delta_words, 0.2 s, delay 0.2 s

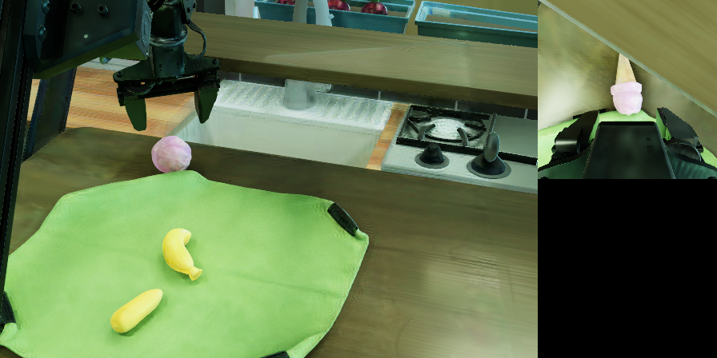R -96 323 702, -5 95 32, 97 -4 26, 55. Camera 404, 0 49 87, 100 0 0

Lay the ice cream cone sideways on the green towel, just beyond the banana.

R left 1 down 10 away 6 cw 1 tipleft 1 open 1
